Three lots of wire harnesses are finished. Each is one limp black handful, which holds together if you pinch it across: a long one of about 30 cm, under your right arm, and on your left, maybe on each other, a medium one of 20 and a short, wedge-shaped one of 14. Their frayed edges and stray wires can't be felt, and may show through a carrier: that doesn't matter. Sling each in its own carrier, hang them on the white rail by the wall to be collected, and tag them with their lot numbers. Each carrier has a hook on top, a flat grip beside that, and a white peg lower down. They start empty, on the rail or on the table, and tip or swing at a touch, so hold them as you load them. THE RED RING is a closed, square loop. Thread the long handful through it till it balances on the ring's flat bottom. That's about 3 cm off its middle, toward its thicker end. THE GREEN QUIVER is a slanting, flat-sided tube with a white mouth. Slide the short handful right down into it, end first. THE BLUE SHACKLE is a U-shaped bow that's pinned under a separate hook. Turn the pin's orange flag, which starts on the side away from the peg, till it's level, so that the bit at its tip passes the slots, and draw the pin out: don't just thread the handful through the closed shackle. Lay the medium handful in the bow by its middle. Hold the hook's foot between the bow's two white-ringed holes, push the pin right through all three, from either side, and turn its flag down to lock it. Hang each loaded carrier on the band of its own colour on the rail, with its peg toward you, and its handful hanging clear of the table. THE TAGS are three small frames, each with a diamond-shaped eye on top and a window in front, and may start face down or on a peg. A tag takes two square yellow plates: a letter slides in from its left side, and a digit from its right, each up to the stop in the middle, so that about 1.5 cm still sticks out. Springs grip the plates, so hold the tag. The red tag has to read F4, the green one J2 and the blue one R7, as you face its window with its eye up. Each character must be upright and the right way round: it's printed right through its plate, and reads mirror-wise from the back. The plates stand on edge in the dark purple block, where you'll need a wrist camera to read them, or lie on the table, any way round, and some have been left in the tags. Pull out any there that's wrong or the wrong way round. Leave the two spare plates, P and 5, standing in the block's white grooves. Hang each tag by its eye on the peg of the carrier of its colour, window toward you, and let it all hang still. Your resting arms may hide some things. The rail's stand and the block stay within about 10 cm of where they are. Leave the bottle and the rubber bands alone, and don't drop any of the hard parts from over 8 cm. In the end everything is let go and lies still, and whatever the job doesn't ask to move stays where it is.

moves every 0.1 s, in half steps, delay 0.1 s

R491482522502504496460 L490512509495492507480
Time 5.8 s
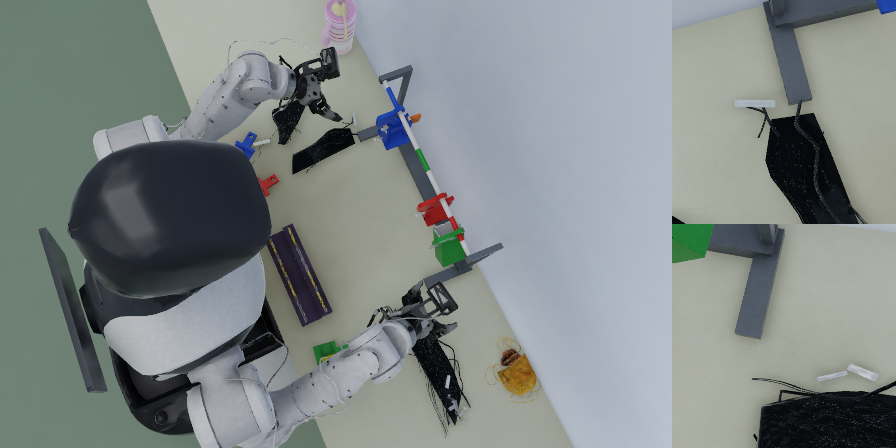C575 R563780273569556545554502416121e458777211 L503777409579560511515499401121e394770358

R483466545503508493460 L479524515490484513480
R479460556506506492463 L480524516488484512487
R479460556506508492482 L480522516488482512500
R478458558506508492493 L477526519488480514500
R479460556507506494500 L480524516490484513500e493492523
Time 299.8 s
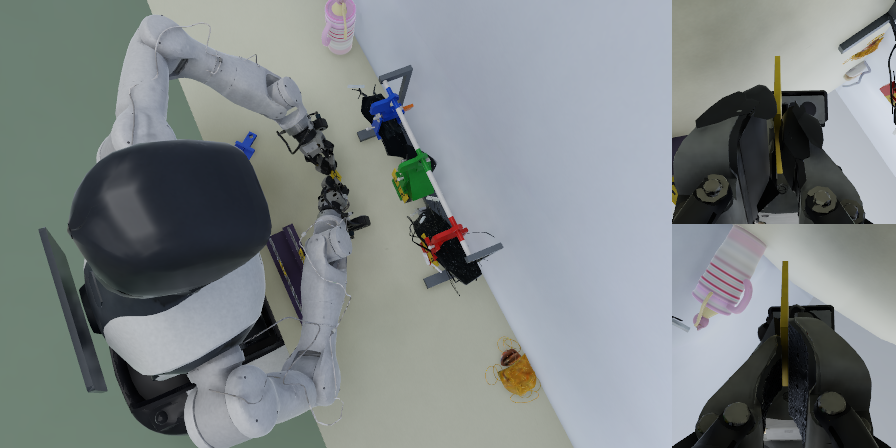C575 R496814364508550586418552477002e485772234 L500812373557561445581445522003e403721408

L500500500500500500511
hold
hold
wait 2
L488486512
L475472524
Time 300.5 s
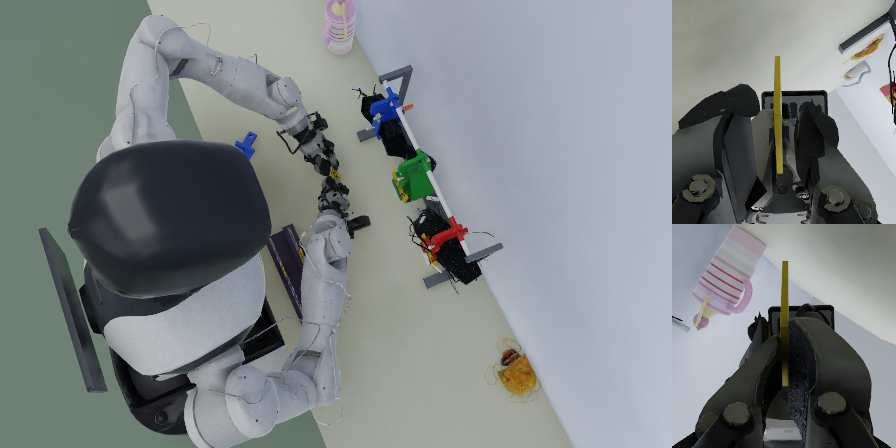C575 R496814364508551586418552477002e485772234 L499811373557561445581445523015e402720408

L456478527501490507500
L446490521505482515500
L434504513504478521540
L430508512503476523540
L426510510504476526540
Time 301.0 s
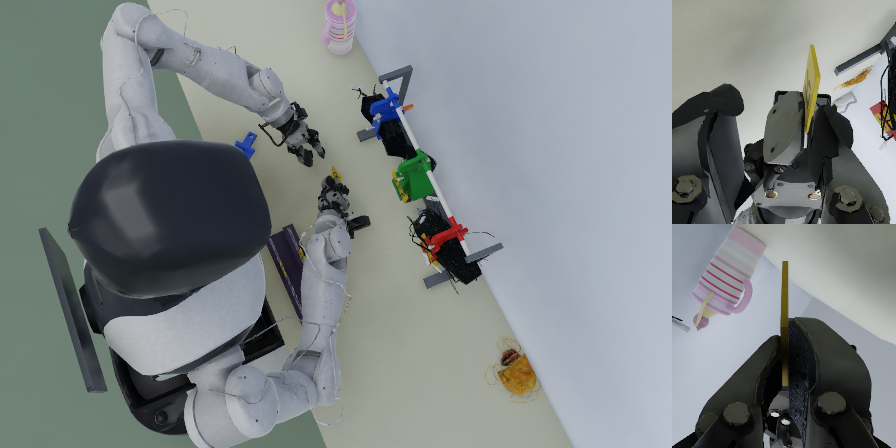C575 R496814364508551586418552477002e485772234 L487809381557569455582454533037e392712408

L428510511504476526540
L428510511504476526540
L428510511504474526537
L429510509504474526521
L429510509505476524508
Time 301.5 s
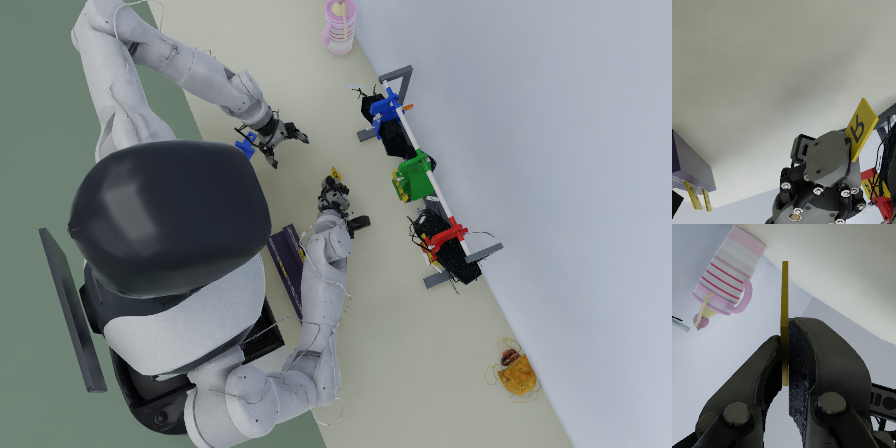C575 R496814364508551586418552477002e485772234 L469812386547584472581471551105e383703406

L428510511505476524500
L428510511504474526500
L430510512504474526500
L432510513505474524500
L429510514505474524500
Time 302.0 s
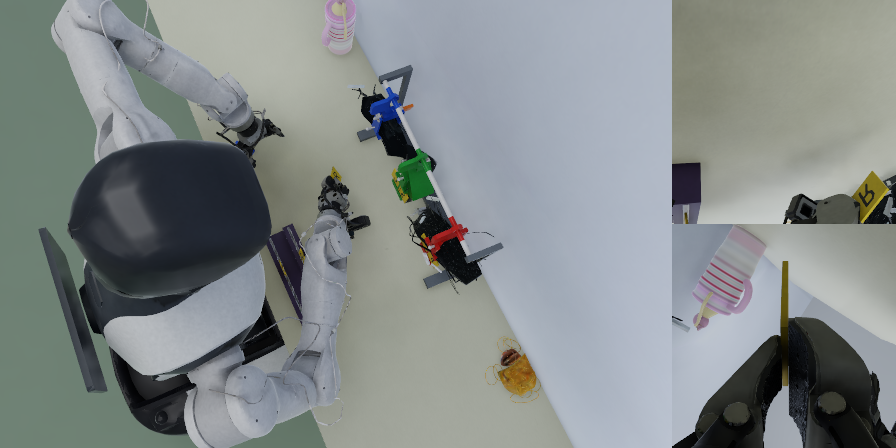C575 R496814364508551586418552477002e485772234 L450815390532594487571486569110e377698404

L428510511505476524500
L459504505503486514500
L466504503502488512500
L460506507503484514500
L456506508502484516500
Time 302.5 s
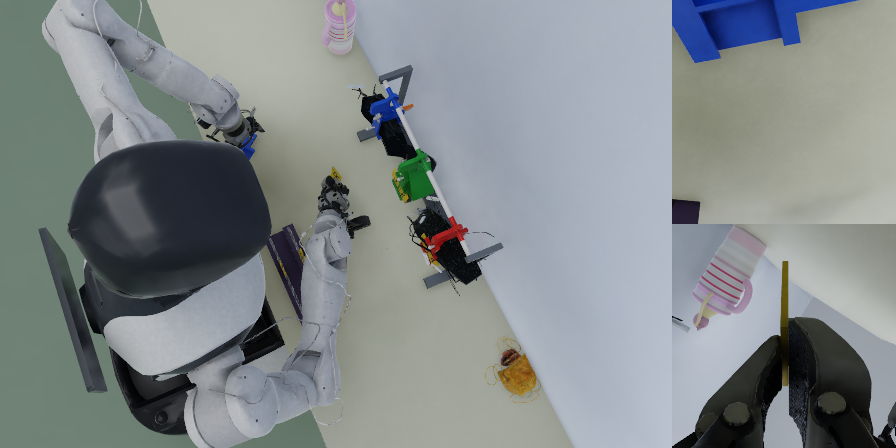C575 R496814364508551586418552477002e485772234 L437817394517598495559493580110e375695403

L475504503501492509500
L481502503501494507500
L477504503501492507500
L478504502501492507500
L480502500501494507500
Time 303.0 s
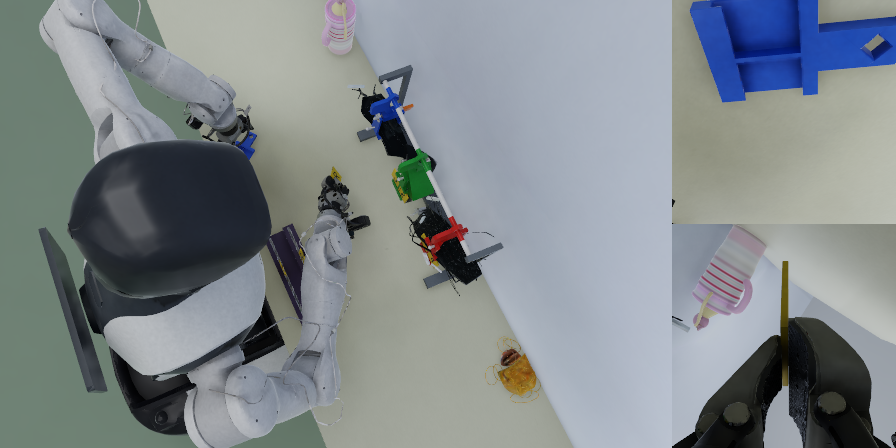C575 R496814364508551586418552477002e485772234 L430819396509600498552497585110e375694402

L485502500500494504500
L487502501500494504500
L484502502500494506500
L486502503500494504500
L490502502
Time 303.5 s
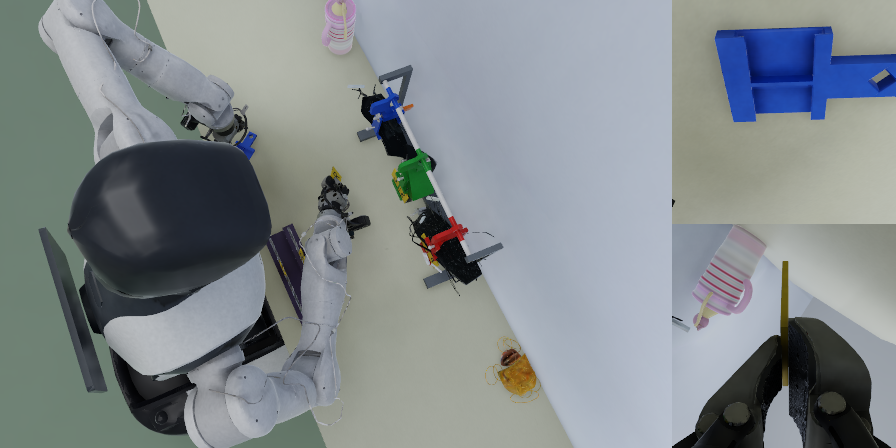C575 R496814364508551586418552477002e485772234 L426819396505600499548499588110e375694402

L494502500e507496503
Le509496504
hold
hold
hold
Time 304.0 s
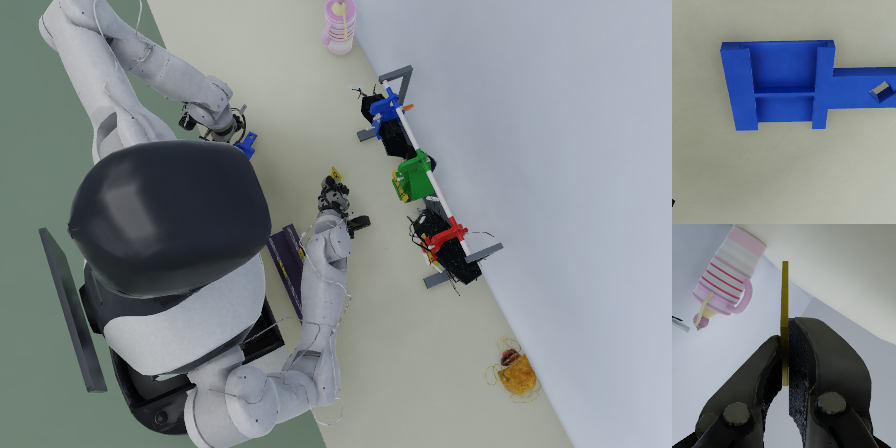C575 R496814364508550586418552477002e485772234 L425819397504600500547499588110e375693403

hold
L500518500499500502472
L497534501499500502472
L495534502500500500482
L493528501
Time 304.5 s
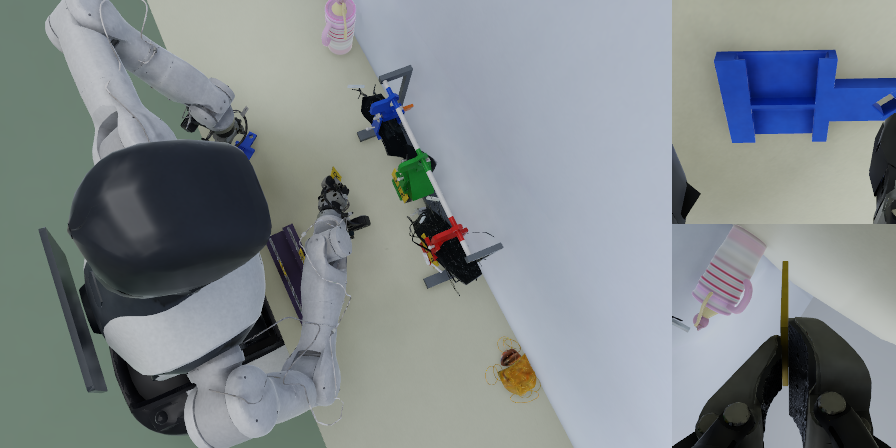C575 R496814364508550586418552477002e485772234 L425823397504600499547499588084e377696404

L494524500
L496522500
L496518500
L497514501
L498514499
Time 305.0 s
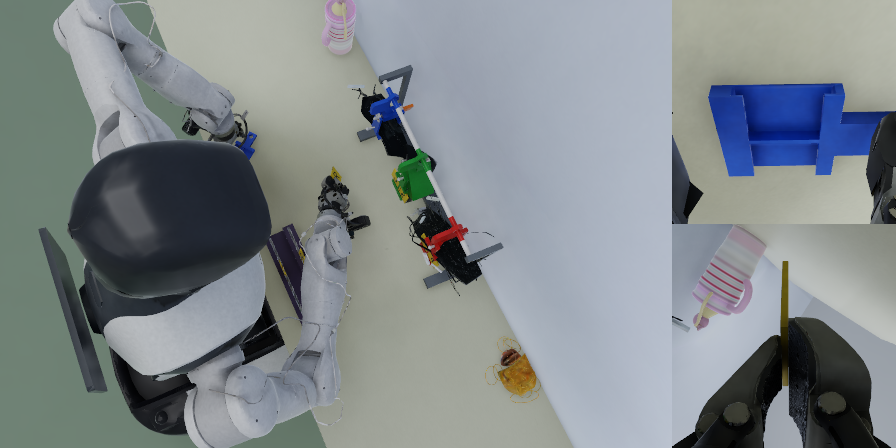C575 R496814364508550586418552477002e485772234 L424828397504600499547499588083e379700405

L498516499
L498516499
L498510499
L498504499
L498502499499502502460
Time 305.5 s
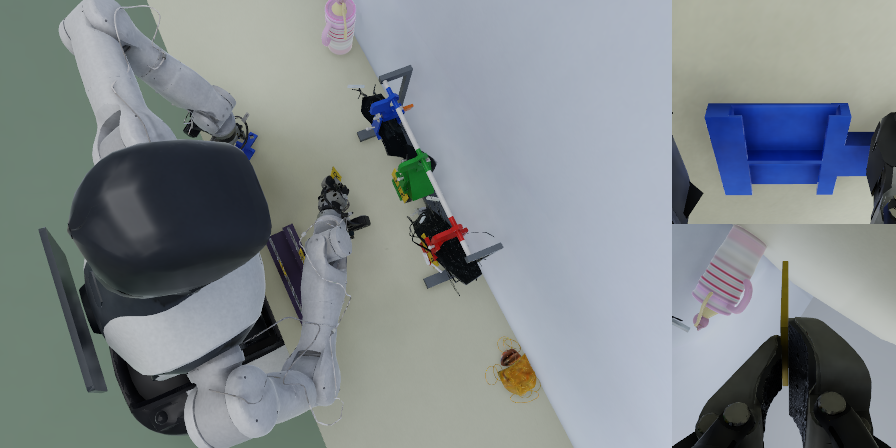C575 R496814364508550586418552477002e485772234 L424831397504600499547499588083e380702405

L497500501499502502460
L499500502500500500460
L498500499500500500460
L498500499500500500460
L500500500500500500460
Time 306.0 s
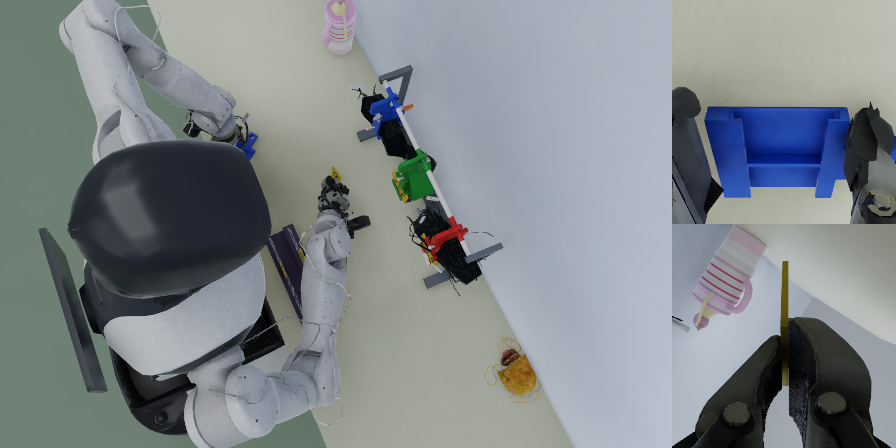C575 R496814364508550586418552477002e486771234 L424831397503600499547499588061e380701405

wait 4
R495494496499488491499 L501472498
R491490490498476484499 L503444499
R494488484498472480499 L530442491495500487490
R494488484498472480499 L555450482490500476490
R497492492498484488499 L538472488494500484490
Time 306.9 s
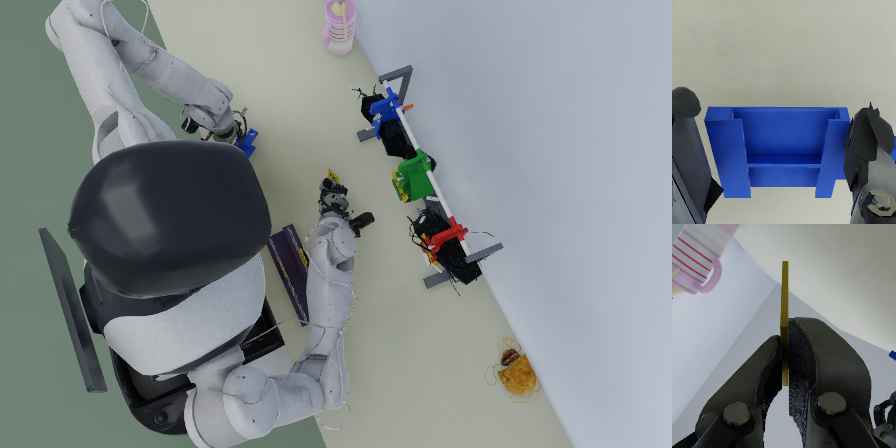C575 R495813361499551586429560463002e490769232 L427823396508600497547499588061e377696404

R499492493498488488499 L540480486494500482490
R491492490497480486499 L558476476491500475490
R493492491499482487499 L552478480493500480490
R498490490500482485499 L525490491505546487490
R490490487498474484499 L510496498518590488490
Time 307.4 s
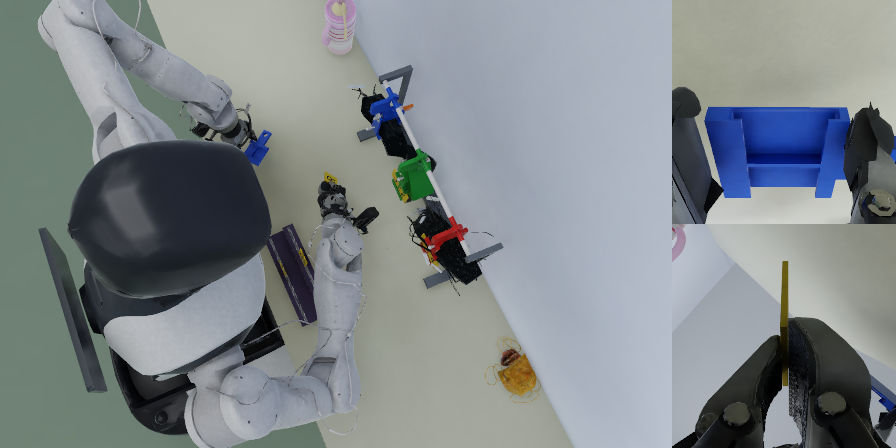C575 R494811359492553584443567453002e496766231 L438817391524597490553495585061e375693403

R491488485497472481499 L500498500524600490490
R493486486498474480499 L500500500524600490490
R491486485498472480499 L501500498522600490490
R493488486498472480499 L499500497521600491490
R495488487498474480499 L498500499523602492490
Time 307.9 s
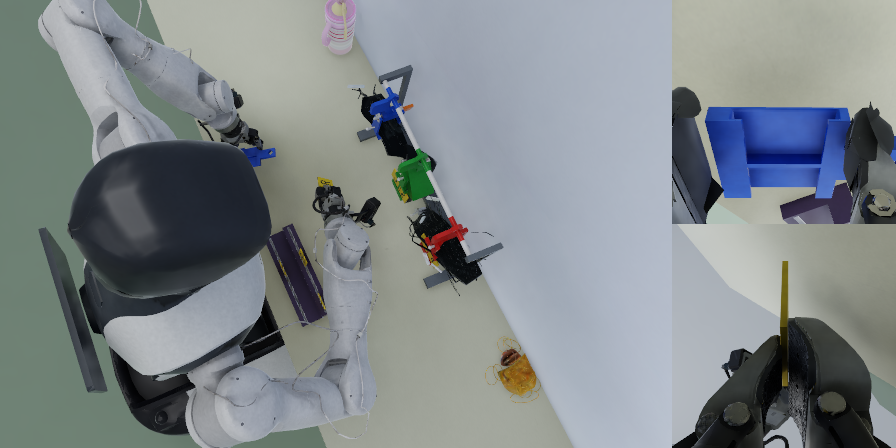C575 R492808355480557580468573440002e504759230 L439816390524596488597476504061e375693403

R495488487498472480499 L500500500524600490490
R494488489498472480499 L501500498522600490490
R498488488498474480499 L499500497521602491490
R496488490498472480499 L501500498523602492490e513492505
R498488490498472480499 L500500500524600490490e513492505
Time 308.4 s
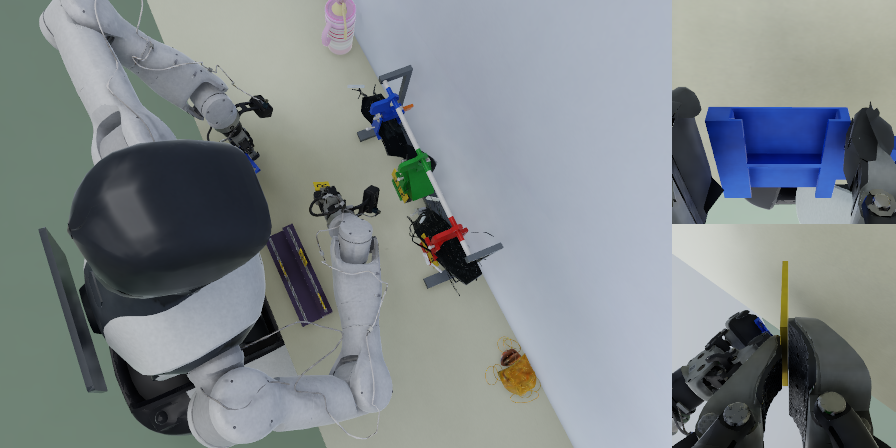C575 R492805352471563572497575434002e511751232 L438816389521597488553479418061e376692403

R499488493498472480499 L497502497523602492490
R500490496498474480499 L495500496523602492490
R500488496498474480499 L502500496522600490490
R500488496497472481499 L500500496521600491490
R501488498497472481499 L501500498523602492490
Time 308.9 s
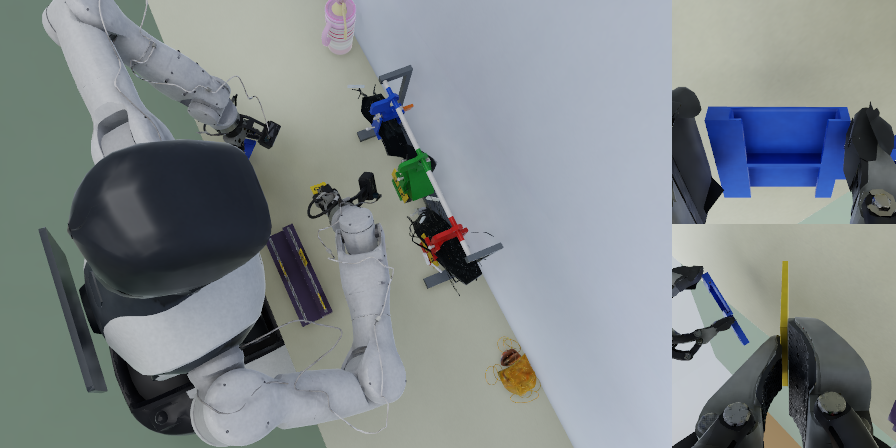C575 R492802351465570563527572436002e517742237 L436817389519598491460499409061e378691404

R503488499498474480499 L501498498524602490490
R503488499498474480499 L527494481508556480490
R503490499497476481499 L553490466492512473490
R504492500499484487499 L546492472490500478490
R503492499499484487499 L547492470490500478490
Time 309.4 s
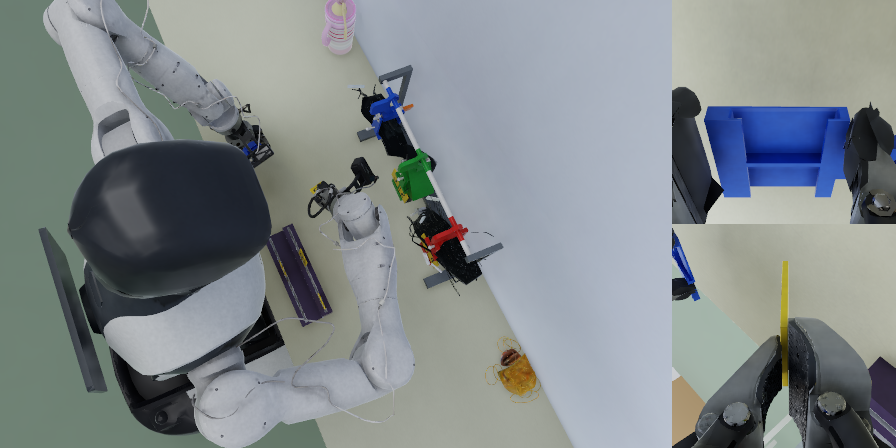C575 R493798351464577553552564443002e521732244 L443816386530595488420518443061e379692404

R502494496497478486499 L559490468490500472490
R500492500498482488499 L548492474492500477490
R504494500499484487499 L548494474491498479490
R501492498498480484499 L558492470489498474490
R501492498499482487499 L548492472490500478490
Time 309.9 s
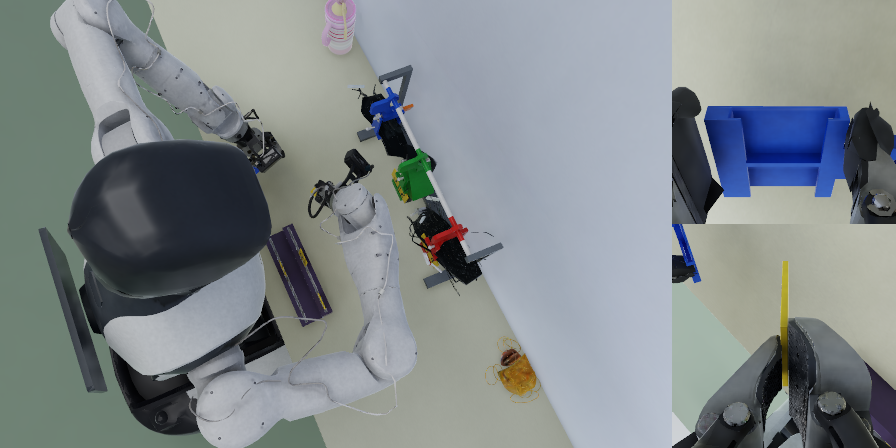C575 R493796351464581546567556452002e521726248 L456814379550584481426530440061e379697405

R502492501498484488499 L546492474492500477490
R503496499497482486499 L558490470490500472490
R502494501500484489499 L545494471490500478490
R501500503499488491499 L547494476491500479490
R503504503499490493499 L554492470491500475490
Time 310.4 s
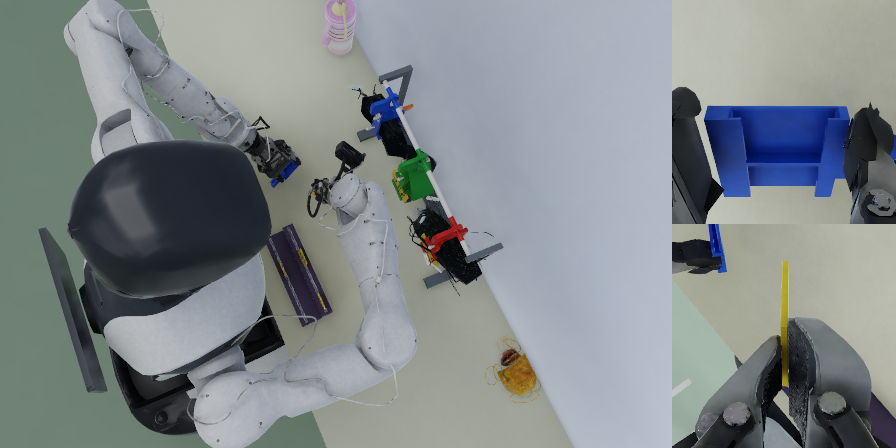C575 R493794352466585540579549463002e521721253 L469811371567570474433540437061e381705406

R498502504499492493499 L548492472492500477490
R500506504500496496499 L537494479492500482490
R498508506 L536494482494498484490
R500508504 L531496483495498487490
R498508504 L525496487495500487490
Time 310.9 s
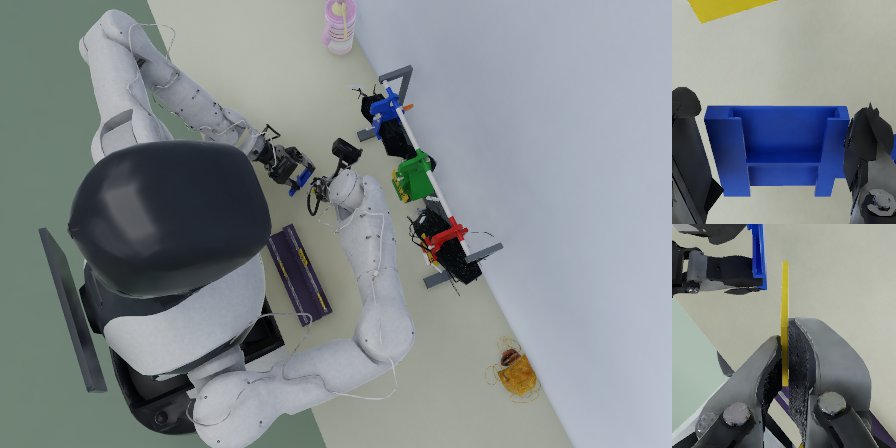C575 R493795353468587538583546467002e520720256 L480810365578555470442547434061e383715405

R499506502498498499499 L519498491496500490490e497528492
R497506501 L516498494499500493490e495522491
R499504502 L511498494498500495490
R498508504 L506500496
R498512506 L504500500
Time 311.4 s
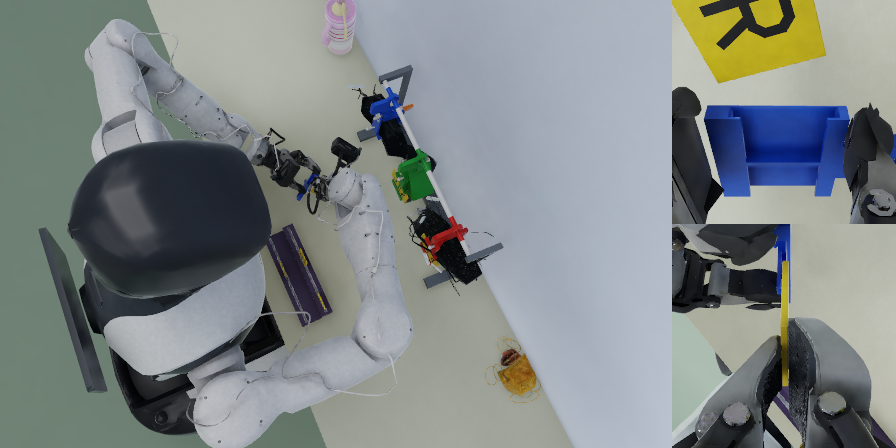C575 R493796354468587537583545467002e519720257 L484809363582549468445549433061e383720404

R497514507
R497512507
R498508504
hold
hold
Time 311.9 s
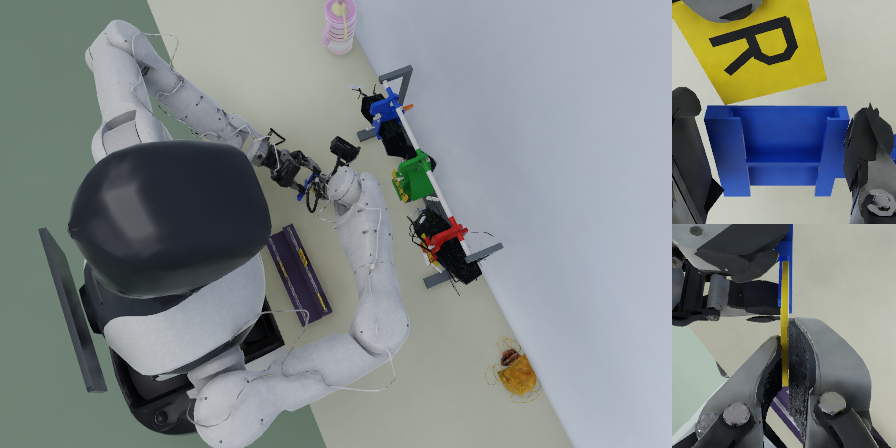C575 R492798355468587537583545467002e518721259 L484809363582548468445549433061e383720404

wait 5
R495502496
R492504494497502501499
R493506495
R496504500
R497504503
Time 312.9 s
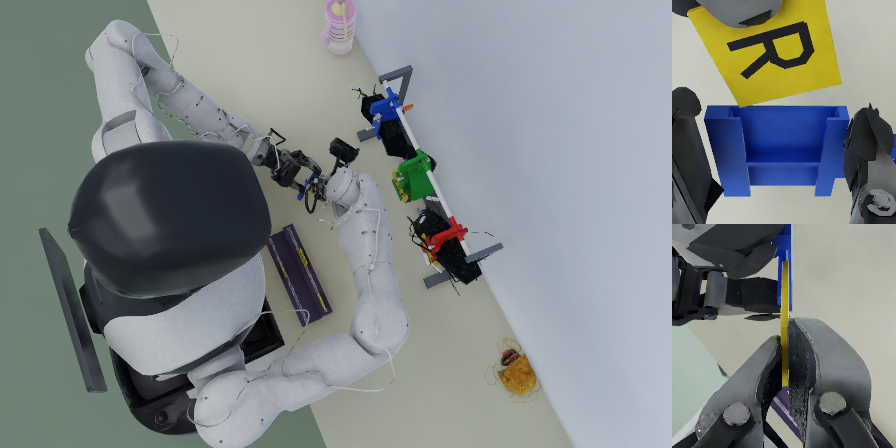C575 R491799355468587537583545466002e518722259 L484809363582548468445549433061e383720404

R498504504
R499504502
R498504504
R498504504
R498504504
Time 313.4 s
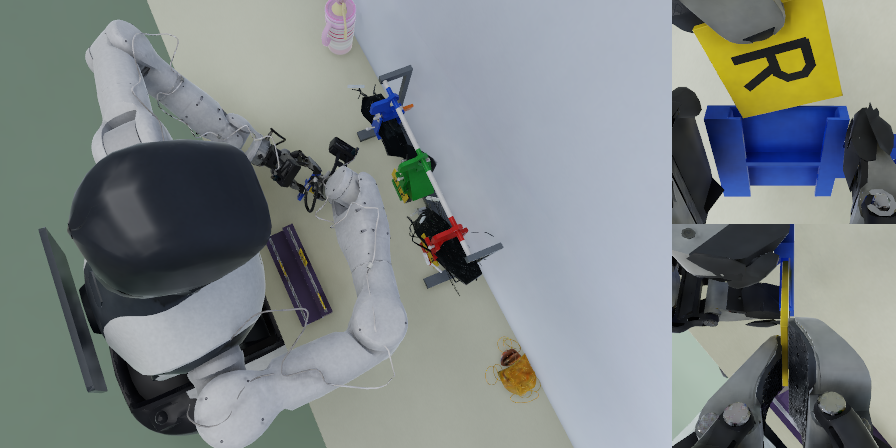C575 R491800356467587537582545466002e518722260 L484809363582548468445549433061e383720404

R500506506
R499508508
R500506506503502499499
R502502505505504498499
R501502503510506496499
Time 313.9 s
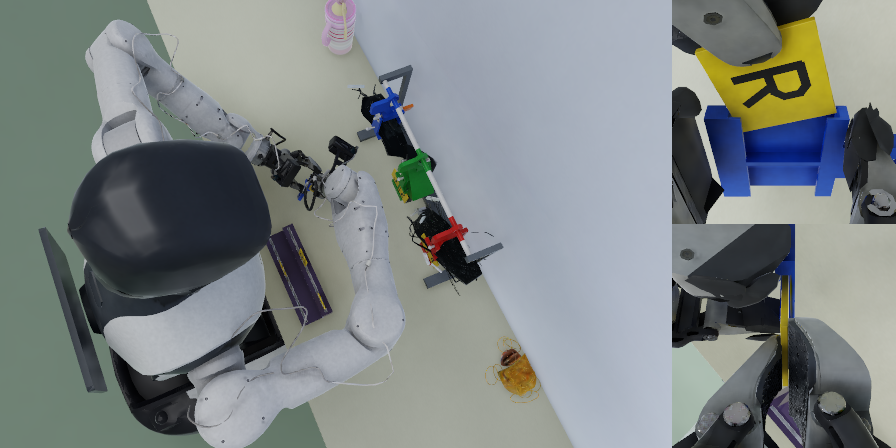C575 R491801357468587538582545466002e517723261 L484809363582548469445549433061e383720404

R500504500513508495499
R496504498515508495499
R494504498514508497499
R494506498512508496499
R496508500513508495499
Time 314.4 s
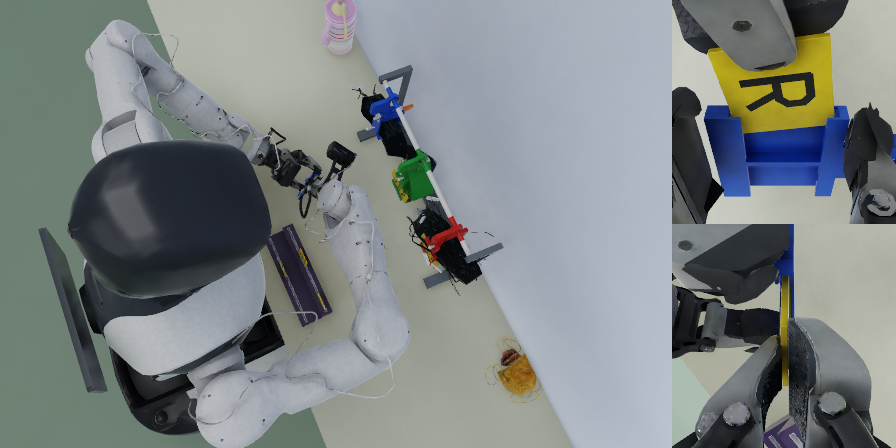C575 R490803357475583550582545466002e519727255 L485809363582548469445550433061e383720404

R496508500513508495499
R496508500512508496499
R496504498507504499499
R497502497
hold
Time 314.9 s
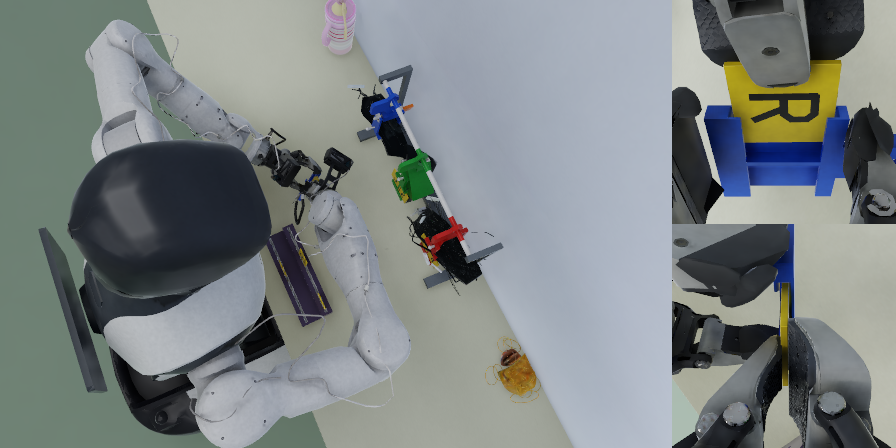C575 R489804357481579559582546465002e519731251 L484809363582548468445549433061e383720404

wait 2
R498508506503502499499
R496514509
R496512509
R496510509
R498512510
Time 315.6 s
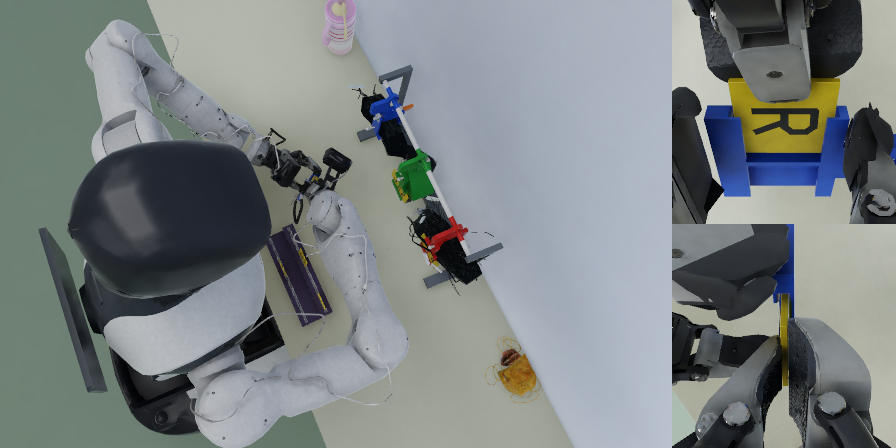C575 R489806359482578560582546465002e518732252 L484809363582548468445549433061e383720404

R497510507
R497510507
R499512508 L500496496
R499510508 L500494494
R499508502 L504494491
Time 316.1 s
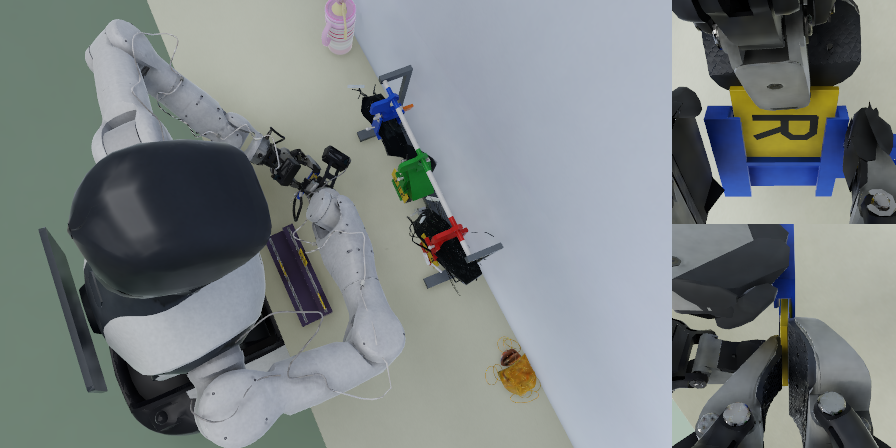C575 R488808361481578560582546465002e517733253 L484810365581550470445549433061e383720404

R502506501 L505492489
R503506499 L505492489
R501506498 L505492487
R501504498 L505490487
R503504499 L505490487
R503504499 L505490489
R501504498 L505490489
R501504498 L505492489
R502504501 L505492489
R502504501 L505492489
R501504498 L505492489
R501504498 L505492489
R502502496501500498515 L505492489
R502498494501500498515 L505492489
R503496493500500500511 L503494493
R508496490 L502494494
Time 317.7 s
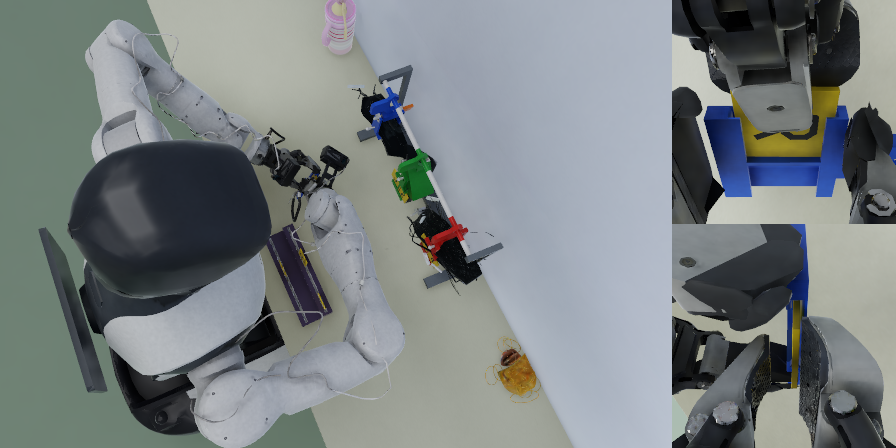C575 R487807361481577561582546466014e517733253 L484810364581549469445549433060e383720404

R511484479 L502496496
R513470464
R506470450496494494519 L499504508
R491472444496484490518 L496510514
R478484439495476485511 L504496536505486498490
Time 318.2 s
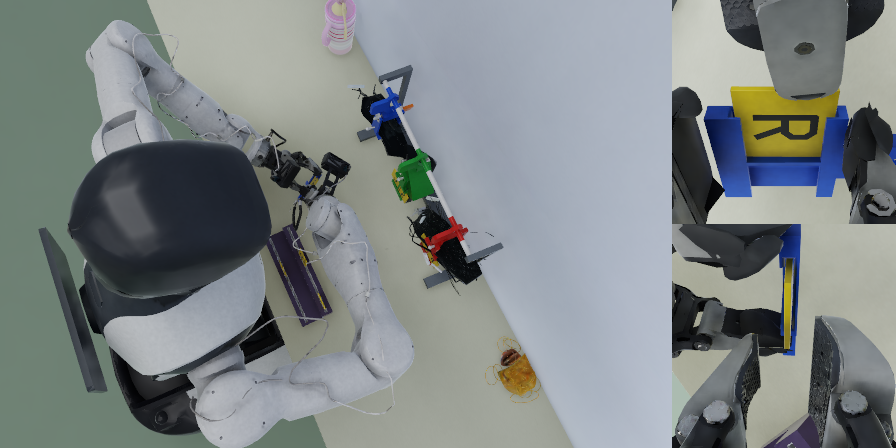C575 R488802353481579559584544468028e521729247 L485808362582547467445549433060e383720404

R476496434492474482500 L515480558509476493490
R484498454495482487500 L512484540507482494490
R482502456494480489500 L502496512466478508490
R478506443494476484500 L497502501430466518490
R482504456496482490500 L498502499451476514490
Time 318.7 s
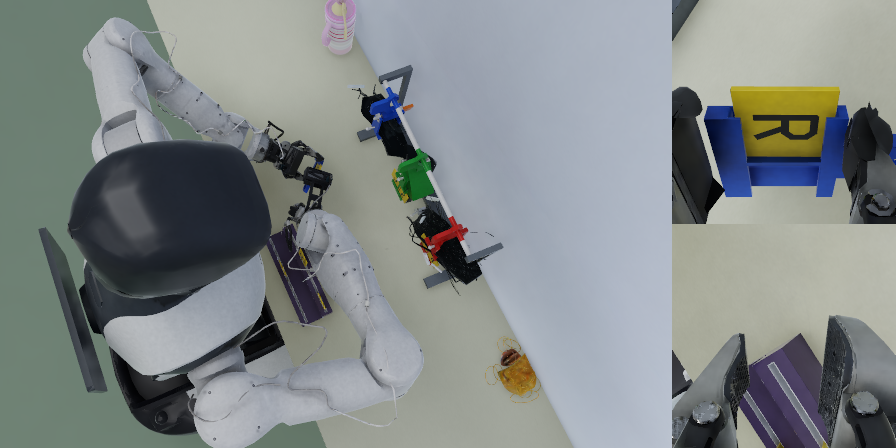C575 R482801340481584550594531484034e524721244 L487805370587545479460538417060e383719404

R482504456494482489500 L498502499449476513490
R478506443494476484500 L497502497427466519490
R481504457496480488500 L498502499449476513490
R482506456495480487500 L498502499450476512490
R478510443492474484500 L498504499425464519490
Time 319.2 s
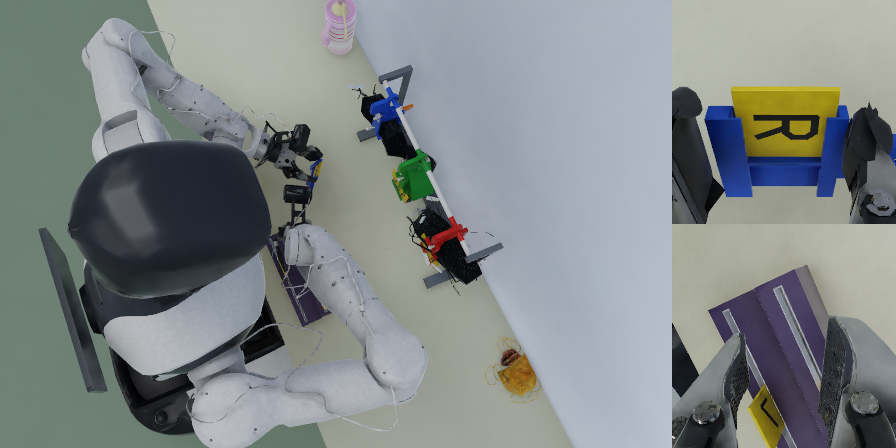C575 R477802328482588543598520500034e525715243 L488804369586545477482485403060e382719404

R479506457494482489500 L496504500449476513490
R484510461495482487500 L496502500449476513490
R482516449494474484500 L497504501424464520490
R484512461496480490500 L498504499452478512490
R492512468496484490500 L498502499459480511490
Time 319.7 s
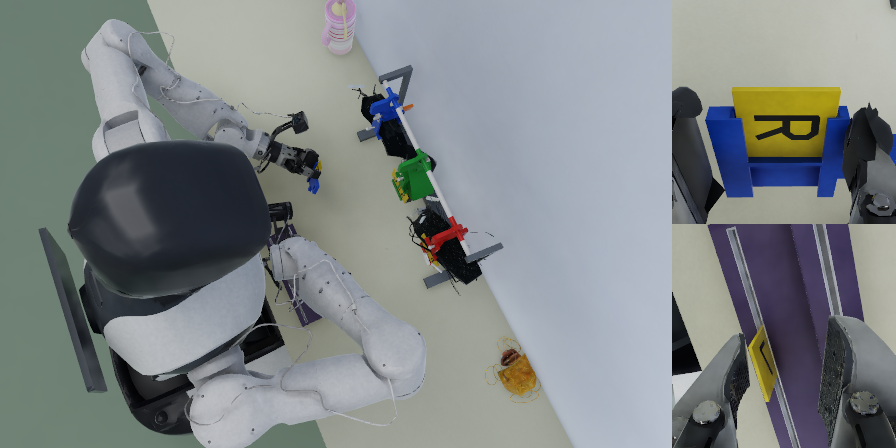C575 R471805317485593535598509519034e525710246 L488804369587543475513433427060e382720404

R492516466495482487500 L496504498444474514490
R489518463494482489500 L497502497449476513490e490508494
R496510479496488494500 L496502498471486507490
R498508484496490494500 L497500497476490505490
R500508485499490493500 L497502497471488507490
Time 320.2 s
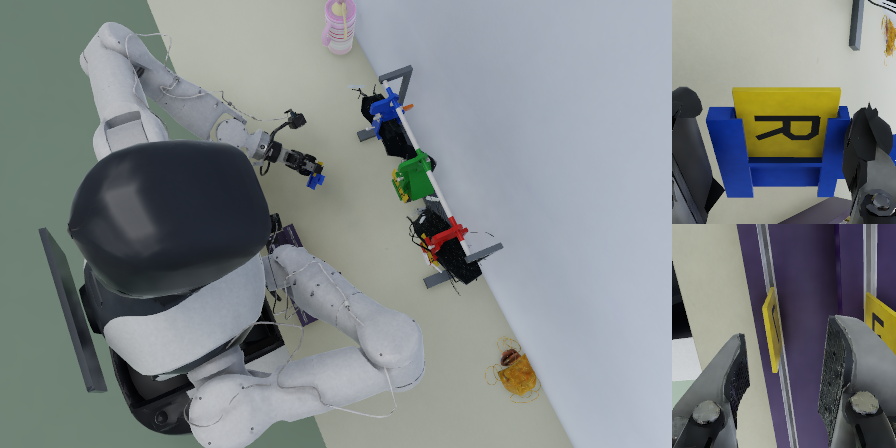C575 R469808311488595529595502531034e524707250 L488803370587542476531413461060e380721403

R496510483499490493500 L499500497474488506490
R497508486498492495500 L498502499478490506490
R499506487498494495500 L499502497478490506490
R501506487498494495500 L499500497479490504490
R498506488498492495500 L499500497481492505490
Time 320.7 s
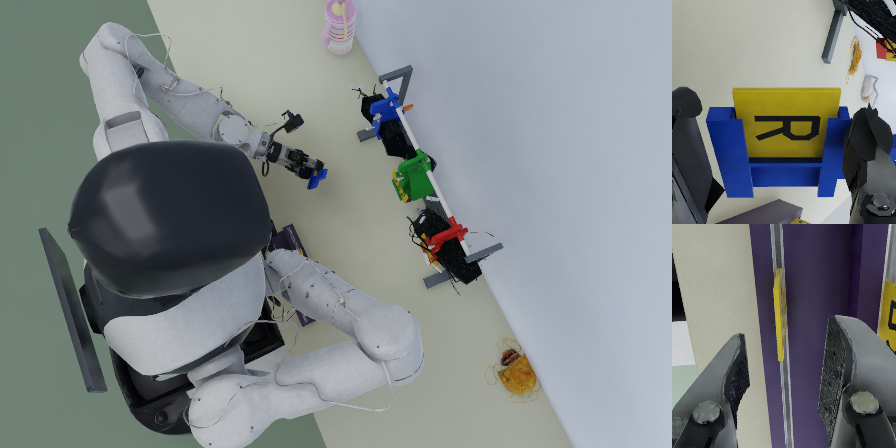C575 R468810308491596527593498538034e523706253 L488803370588542476539409484060e380721403

R498506490497494497500 L499502497483494504490
R500504494 L498500499454478511490
L498502499422462520490
L497500497414458520490
L499500497414458520490
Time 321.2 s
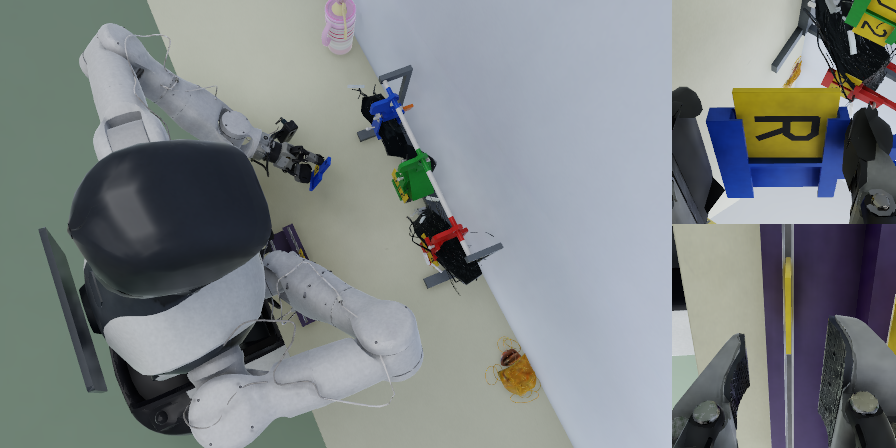C575 R467811306491596525591498541034e522705254 L488803371588541477547419535060e380721402

L497502497414460520490
L499500497414460520490
L498500499452478512490
L498500499490496502490
Le493506495
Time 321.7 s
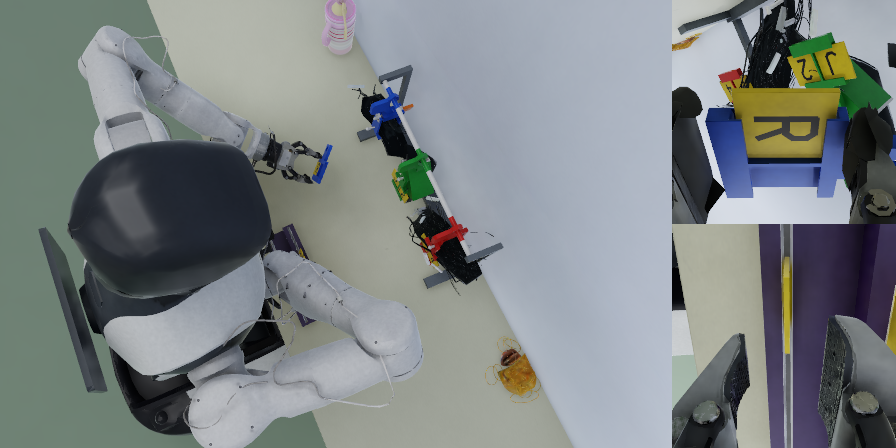C575 R467810306491596525591497541034e522705254 L489804371589540478537464586060e378722401

hold
hold
hold
hold
hold
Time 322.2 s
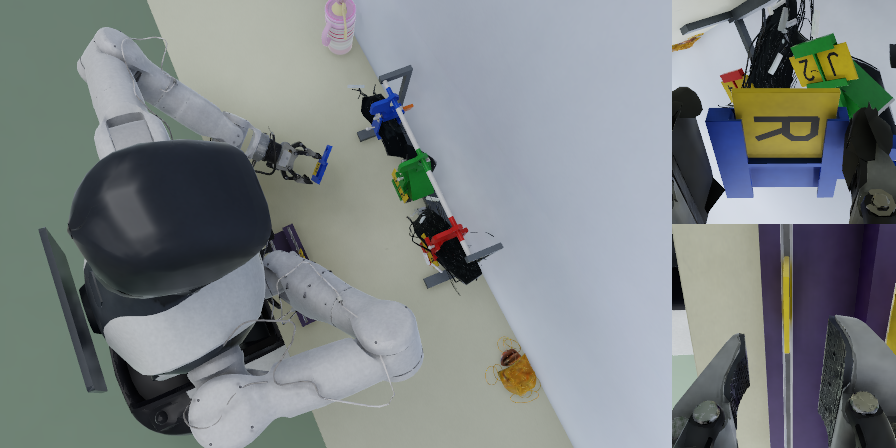C575 R467810306491596525591497541034e522705254 L488804371589540477538465586060e378723401

hold
hold
hold
R498514504500500500480
R497528507500500500480
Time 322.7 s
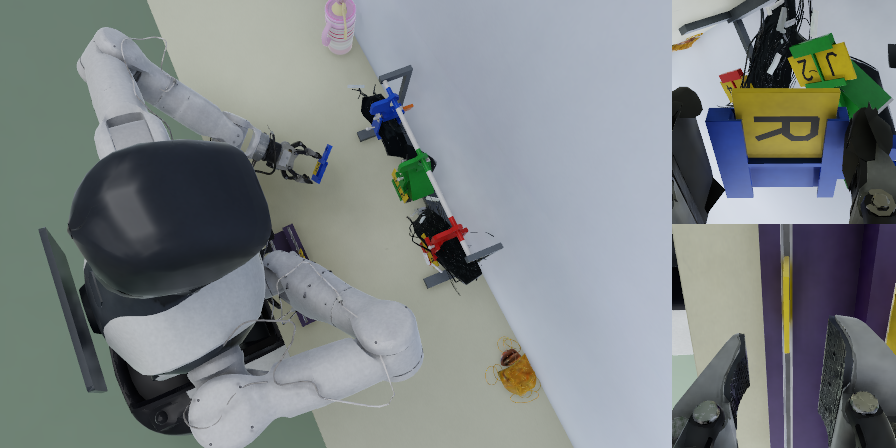C575 R467811306492596525591497541031e522706254 L488804371589540478537465586060e378723401

R494530504500500500488
R495526502
R496522500
R498520499
R498512499
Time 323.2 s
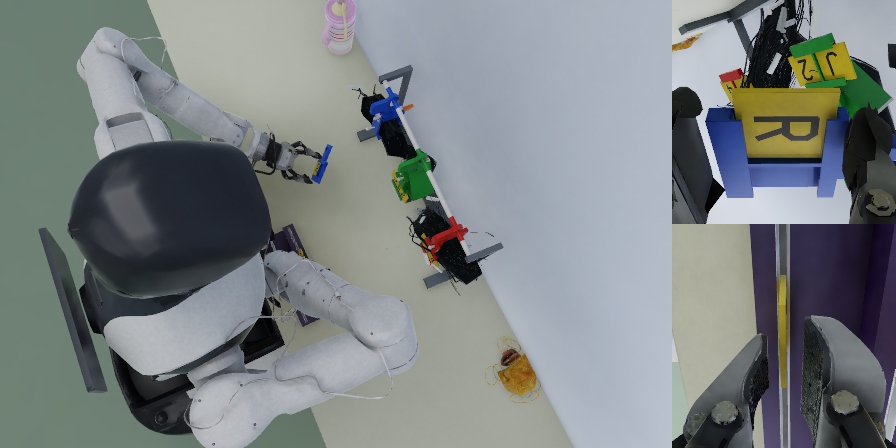C575 R467817307492596525591497541015e521710257 L488804371589540478537465586060e378723401

R498504499
R496500500501500503485
R496500500501500503485
R498502499500500500495
hold
